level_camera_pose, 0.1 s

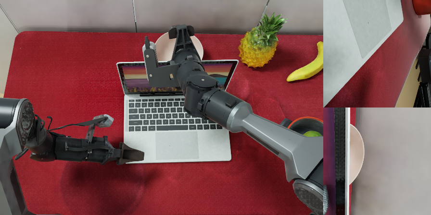R 41 721 434, -15 59 80, -13 -81 57, 100. L -79 900 218, 89 46 1, 45 -86 -23, 100. Camera 961, 0 93 37, 100 0 0
R510680358485559580487419557100 L480725304589546501545414477100

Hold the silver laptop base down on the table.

R510680358484558580488419557100 L480726304588548501547415478100
